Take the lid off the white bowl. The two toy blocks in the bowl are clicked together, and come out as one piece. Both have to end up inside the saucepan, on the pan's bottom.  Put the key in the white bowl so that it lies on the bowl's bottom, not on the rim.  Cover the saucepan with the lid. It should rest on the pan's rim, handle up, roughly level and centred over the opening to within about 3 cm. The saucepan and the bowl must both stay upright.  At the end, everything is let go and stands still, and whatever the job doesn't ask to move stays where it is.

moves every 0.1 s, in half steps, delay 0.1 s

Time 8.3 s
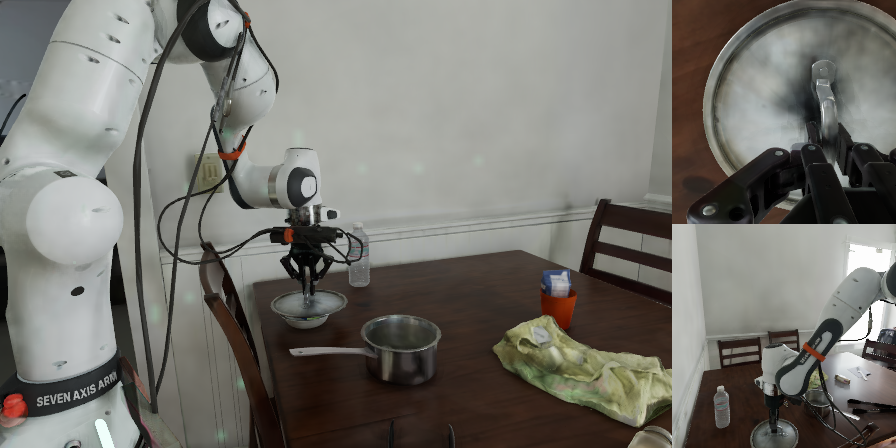C513 R475601506501600498401501514012e436463423

R649460553
R664492561501498508490
R669518571501496508490
R654546575501496510490
R640562574501496510490
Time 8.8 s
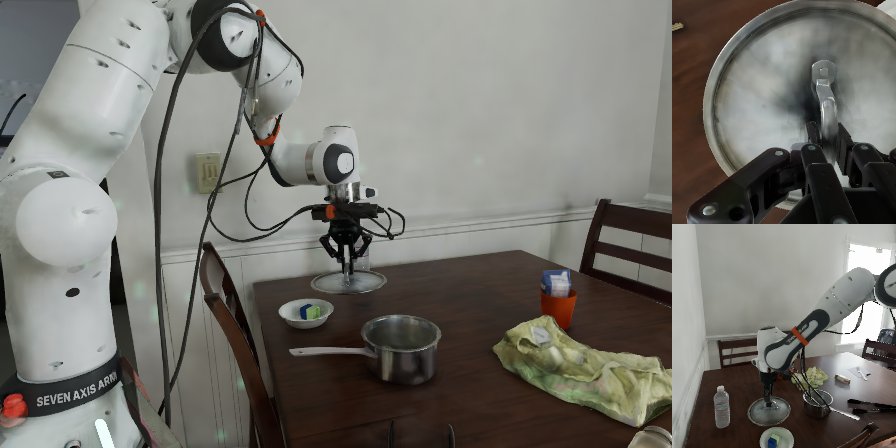C513 R501592511503600498401503516012e443468424

R606576566501496510490
R579582557501496510490
R552576546503496508490
R535568540503494506490
R524552531504494504490
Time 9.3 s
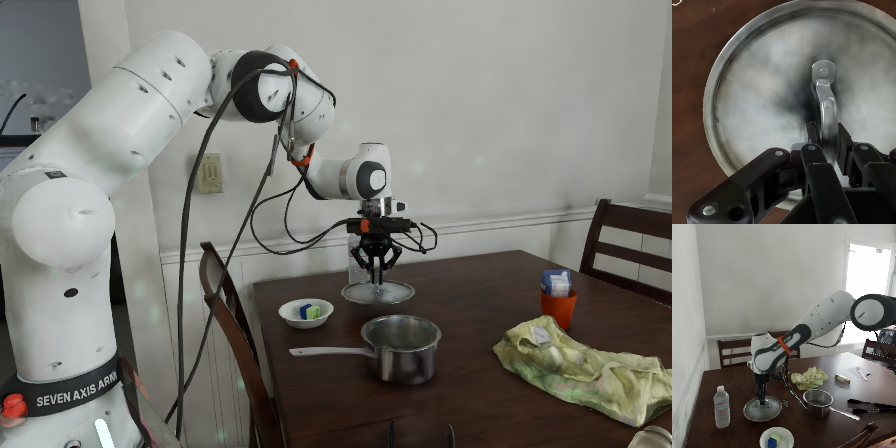C513 R518603518501600498401502516012e454485432

R519540528504494504490
R517530526504496502490
R517526524506496501490
R515524522506496501490
R514524520504496502490
